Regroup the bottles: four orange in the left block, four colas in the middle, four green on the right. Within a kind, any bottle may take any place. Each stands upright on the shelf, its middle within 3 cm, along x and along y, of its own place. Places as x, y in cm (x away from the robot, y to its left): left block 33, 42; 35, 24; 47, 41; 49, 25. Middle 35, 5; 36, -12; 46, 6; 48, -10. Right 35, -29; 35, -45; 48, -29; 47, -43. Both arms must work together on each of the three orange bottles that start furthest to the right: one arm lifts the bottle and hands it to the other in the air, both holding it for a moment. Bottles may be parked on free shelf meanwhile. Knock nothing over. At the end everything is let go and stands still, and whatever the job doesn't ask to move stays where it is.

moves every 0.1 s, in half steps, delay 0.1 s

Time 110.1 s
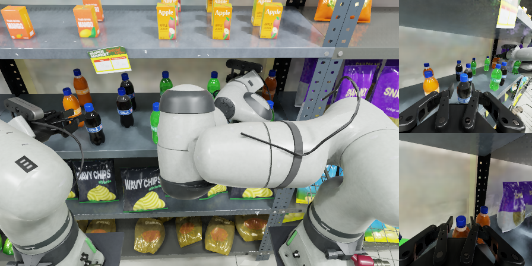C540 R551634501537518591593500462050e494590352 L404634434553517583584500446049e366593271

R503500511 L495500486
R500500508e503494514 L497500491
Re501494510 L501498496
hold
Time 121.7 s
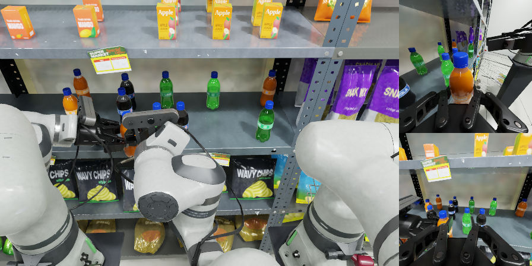C540 R467621411484519597599499516051e545587261 L449646420586538535538500407055e345579301

R553508537496506499500 L435516494500488500490
R552508539497506500500 L434512495500486500490
R549510539497508500500 L434508495501486499490
R549510539497508500500 L432506496501486499490
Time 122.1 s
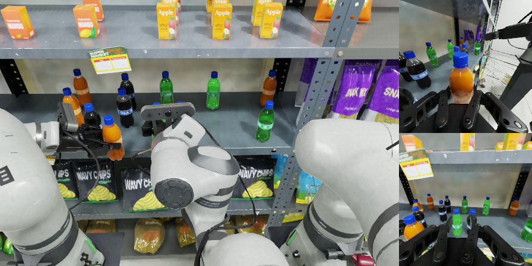C540 R478622418489521597599499511051e541583262 L434649419582538544547500412055e351580288

R549508542497508500500 L434502501500488500490
R546508542499508501500 L433500506500486500490
R549508542499508501500 L433498512500486500490
R548508540499508501500 L435500513501486499490
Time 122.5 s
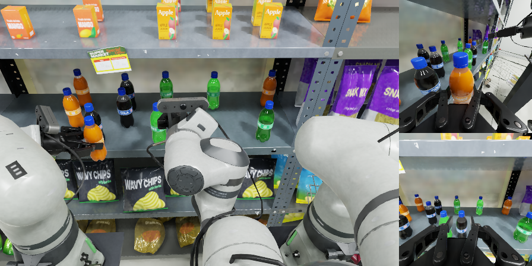C540 R489623427496522597600499505051e533581266 L420650420576538553557500418055e357579279

R546508542497510500500 L435498519501486499490
R548508543497510500500 L438500522500486500490
R546508544500510500500 L439500529500486500490
R545508543500510500500 L440498533500486500490
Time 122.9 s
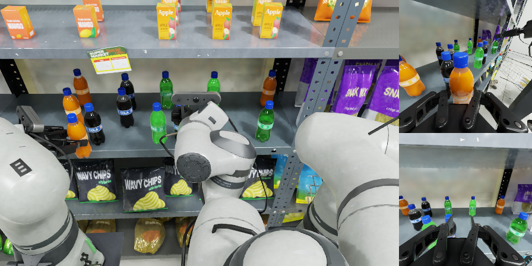C540 R499625436503523597600499497051e524579272 L406650424570538561566500425055e360581276

R546508544500512500500 L442500537501486499490
R543506544499512501500 L443502539500486500490
R545508546499512501500 L444502543500484500490e476500529
R545508546500512500500 L446500545500484500490
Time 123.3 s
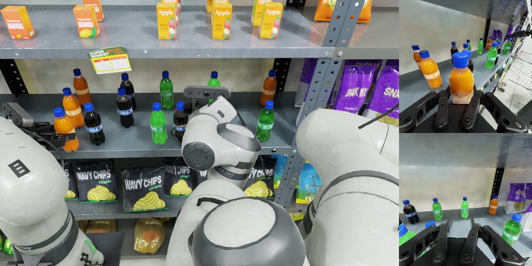C540 R509626445512523597599499488051e515579280 L393650431562537569574500433055e358584278

R542508546500514500500 L450502549500486500490
R540508544500514500500 L449504547499486499490
R543508544500514500500 L448502550500486500490
R545506546500514500500 L451500553500486500490
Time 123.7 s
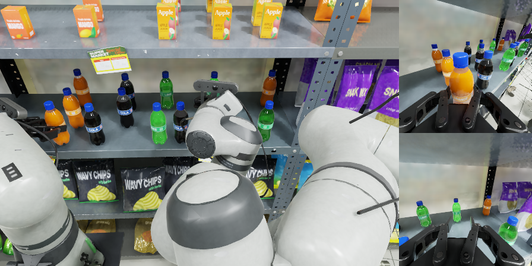C540 R519627454522524595598499478051e507580290 L382650441554537575581500442055e353584285

R545504549500516500500 L453500555500484500490e470492552
R543506550500516500500 L453502557500484500490e470492555
R542506549500516500500 L455504555499486501490
R542506549500518500500 L455504555499486501490
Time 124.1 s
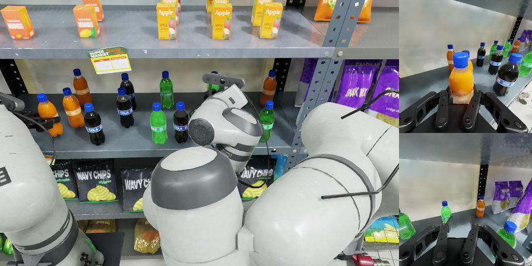C540 R528628462531524592595500468051e501581300 L373650451546537581587500450055e348584293

R542506549500520500500 L454502556500484500490
R539506549500518500500 L458504555500484500490
R542506549501518499500 L460502559500484500490
R546506550501522499500 L457502562500484500490
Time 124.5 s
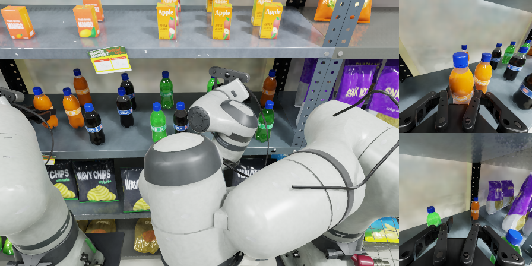C540 R538630472544524586589499454051e496585312 L363650463536537586592499462055e343584305

R540506550501522499500 L460502562499486501490
R535506547501522499500 L461504560499486501490
R538504544503520500500 L461504560499484501490
R535506541501520499500 L463502559501484501490
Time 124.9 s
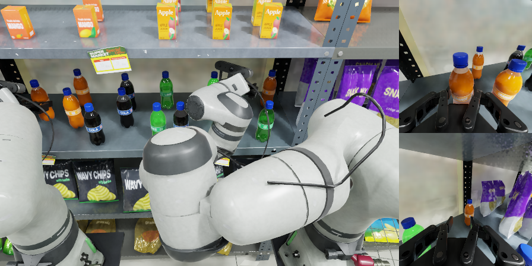C540 R546631481556523580582499442051e494590321 L355650474527538589596499471055e341583316

R531508540501518499500 L467502558501486501490
R526504536503518497500 L468504551499486501490
R524504533503516497500 L470504546499488501490
R521504527501516499500e497492542 L477502542499490501490
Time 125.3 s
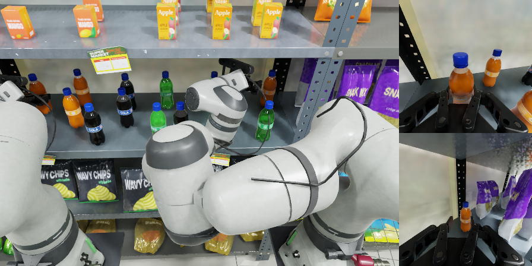C540 R554632488567521571573499432051e493596331 L348650485517537591598499481055e339583329

R519504526501514499500e494476545 L478502538500490500490
R518500524501512499500 L478502532499490501490
R517502523501512499500 L483504531499492501490
R514508517501510499500 L486506528499494501490
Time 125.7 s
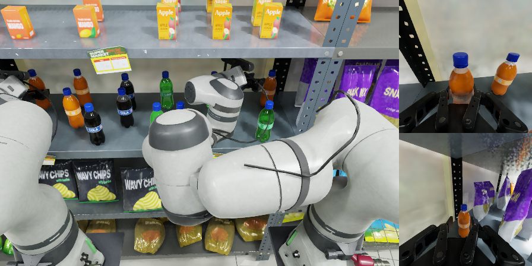C540 R559632494575519564565499424051e493594340 L343650494510537592599499489055e340582339

R511506517501510499500e500480534 L486506525500494503490
R507500513e495464527 L490506513
R506500511500506500500 L493510510
R507500510 L493512510500498500490
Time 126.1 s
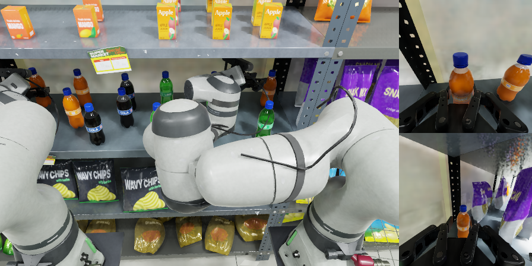C540 R561633497578518560561499420051e493593345 L341650498507538592600500493055e341582344

R506506506500504500500 L491512508
R506504509501504501500e501476521 L498512507
R507502510500506500500e500466525 L499512504
R506502509 L497514500
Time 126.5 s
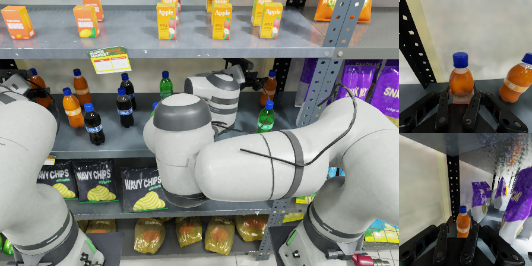C540 R562633498580517558559500419051e493592347 L341652499506538592600499494055e341583345

R507504510500504500500 L499514501
R506506509501506499500 L499514501
R504504507e503486517 L499510501
R501502507e501482513 L499506501
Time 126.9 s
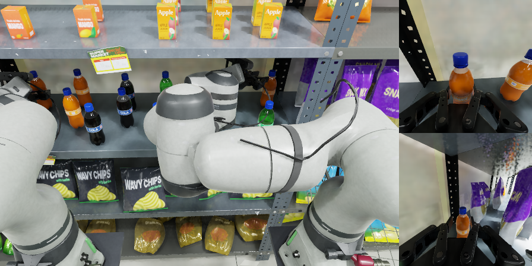C540 R564633499582516555556499417051e493589351 L340655499506538592600499494055e341586345

R501500501 L500506500
L500506500
R500504497 L500506500
L500506500
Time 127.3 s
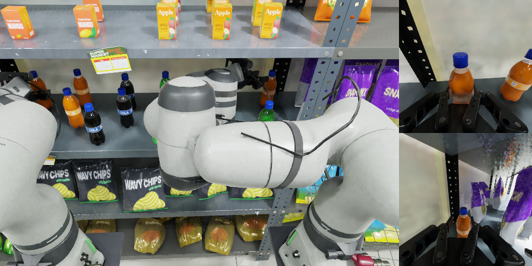C540 R564633500582517554555499416051e493586353 L340655499506538593600499494055e341586345

L500506500
L500506500
L500506500
L499504499
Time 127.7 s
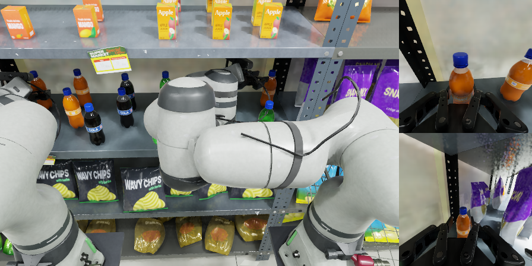C540 R564633500582517554555500416051e493587353 L341655499506537593600500494055e341586346

L499504499
L499504499
L499504499
R504500504 L499504499500498500533
R511500509 L499504499500498500533
R520500514 L499504499500500500533
R522500517e505480528 L501496501500500500525
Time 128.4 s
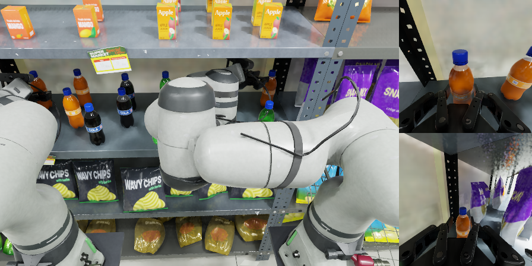C540 R565634500582517554555499416051e494587354 L340656499505538592600500494067e341586346

R520500517e505474528 L501490501500500500516
R515500516 L501496499500500500507
R514500514 L500500486
R514502511 L498500472
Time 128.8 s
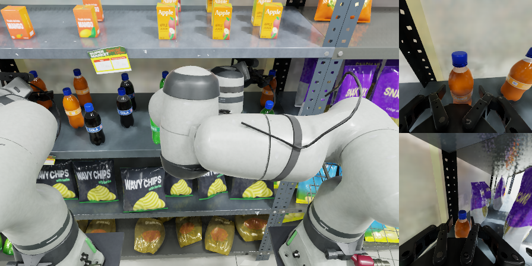C540 R569633503582517554555500416051e495584358 L340655499505538592600500494088e341586345

R514500511 L498500458
R513500513e505480520 L499498456
R513498513e507476521 L502498462
R511500511 L502498467
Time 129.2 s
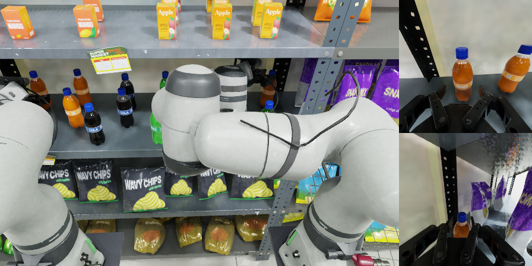C540 R572634505582517554555499417051e495584361 L340655492505538593600500494088e340586339

R510498510 L499498470
R508502509 L499500470
R504500507 L500500483
R506500509e505484514 L503500486
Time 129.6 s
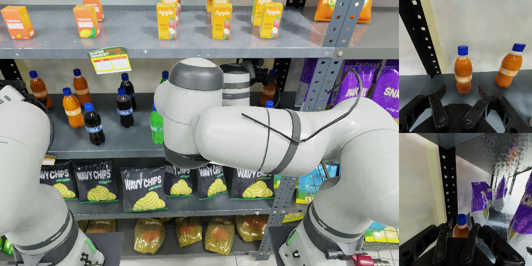C540 R574634506582517554555499416051e496582363 L339655487505537593600500495088e340585334

R506498509e505480514 L502498487
R507500507 L500498486
R506498506 L499500484
R504500507 L500500486
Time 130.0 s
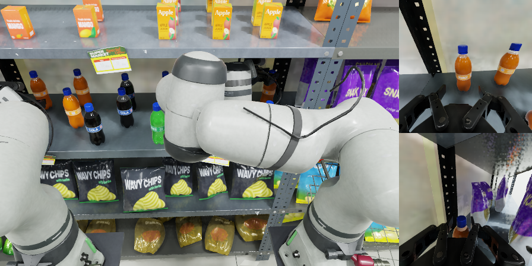C540 R575634507582517554555500416051e497580365 L339655484505537593600500494088e340585331

R504500504 L502500490
R506500509 L502498487
R506498509e505484514 L502500487
R504498507e506484511 L502500490
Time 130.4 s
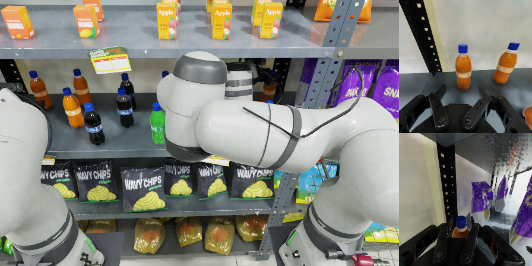C540 R576634508582517554555499417051e497580366 L339655482505537593600500495088e339585329

R503498503 L500500494
R500498503
hold
hold
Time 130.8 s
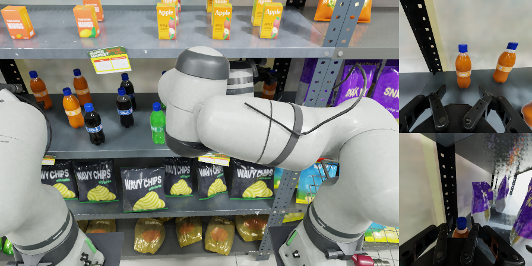C540 R577634508582517554555500417051e498578367 L339655481505537593600500495088e339585328

hold
R500500503500500500460
R499500501500500500460
R500500500500500500460
R500500500500500500463
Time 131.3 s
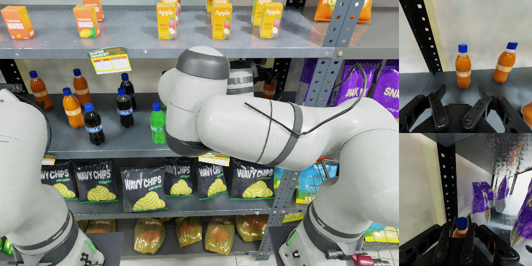C540 R577634509582517554555499417033e498578368 L339655481505538593600500494088e339585328

R500500500500500500472
R500500500499500501473e503484503
R500500500499500501474e503482506
R500500500500500500474
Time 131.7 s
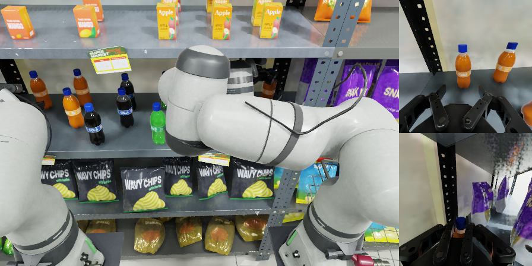C540 R577634509582517554555499417027e498578368 L339655481505538593600500494088e339584328

R499488499
R496476496
R485470484501504501490
R473472473499506501490
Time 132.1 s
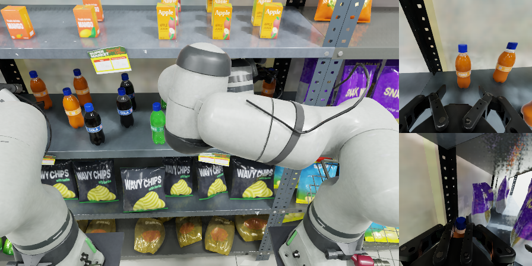C540 R576632508582517554555500417027e498576367 L339655481505538593600500494088e339584328

R457486456499508501490
R450494446500508500490
R451498444500508500490
R453496449
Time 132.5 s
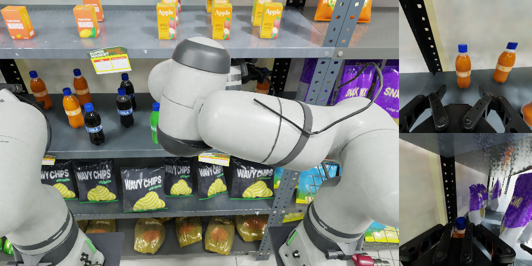C540 R567629500585517550551500414027e496571359 L339655481505538593600500494088e339584328

R455496451
R455496449500498500490
R454496444500494500490
R455494443500488500490
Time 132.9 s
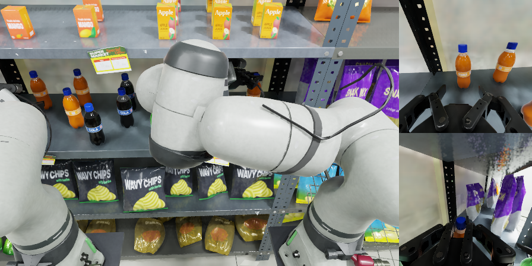C540 R558629492585517550551500414027e494568350 L339655481505538593600500494088e339584328

R460492444500484500490
R460490447500478500490
R458490449500474500490
R455486451500468500490
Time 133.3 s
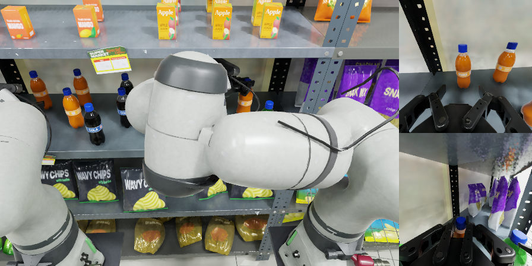C540 R547629480577517561562500422027e494567332 L339655481505538593600500494088e339584328

R455482451500466500490
R458482457500464500490 L503500497
R461486463500464500490 L506500494500502500500
R462490467500462500490e519548422 L521498482500508500500
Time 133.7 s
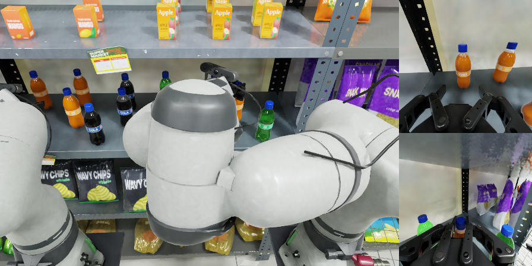C540 R536626471560518578579500439027e496568314 L340655481506538592600500494088e340584327

R464492468500462500490e521560430 L534494472500512500500
R464492463500464500490 L546492455501516499500
R462494459500464500490 L553490451501516499500
R458494454500466500490 L556490451501518499500e508500442
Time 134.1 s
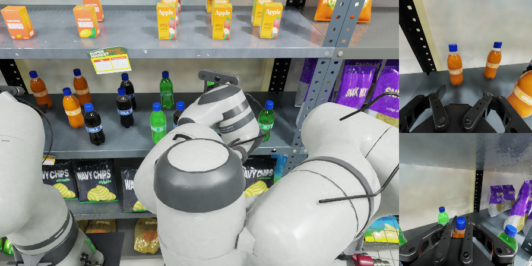C540 R527625464537518591593500462027e501580300 L347654475513538592599500486088e340584321

R458494451500466500490 L556490454500518500500
R457494447500470500490 L554490453500520500500
R455492446500474500490 L554490450501518501500
R460492447500478500490 L554488450503518500500
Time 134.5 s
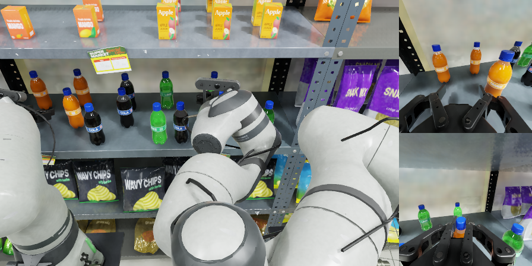C540 R518624456517518597599500483027e508591289 L357653467524538589597499474088e341583312

R458494446500478500490 L556488451501518499500
R460494447500478500490 L556488454501520499500
R460494450500480500490e544496457 L553486454503518500500
R455496451500482500490e540484461 L553486451503518500500
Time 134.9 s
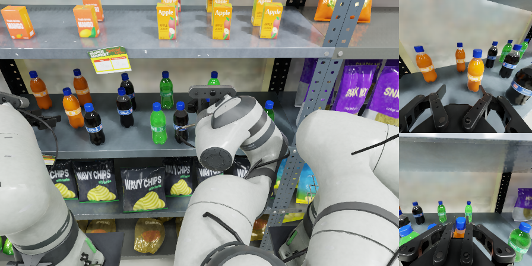C540 R506622444498517598600499502027e519596278 L370652456537537585592499460088e345584299

R454498453500484500490 L553486451503518500500
R452500454500482500490 L551488453500518500500
R450502460500482500490 L553486454500518500500
R448502467500482500490e516496487 L554486453501518501500
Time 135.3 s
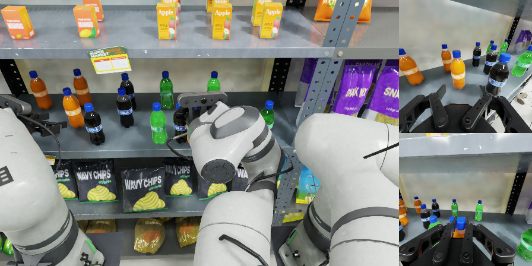C540 R495622434485517597599499516027e526595272 L381650446548537580586499449088e350583290

R439504478499484501490e500488497 L554484453503520500500
R437504484497486500490 L554484453503520500500
R436506489499488499490 L553484454500518500500
R435502494499490499490 L554482455500518500500
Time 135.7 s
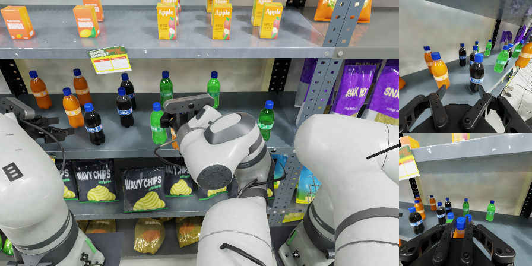C540 R482623429473517595596500527027e528595271 L392648436558537572578499438088e355581282

R435502496500492500490 L557482455501520501500
R438500499499492499490 L554484458503520500500
R443498502e474474514 L556484460503520500500
R450496504500496500490e474468514 L560484461501520501500
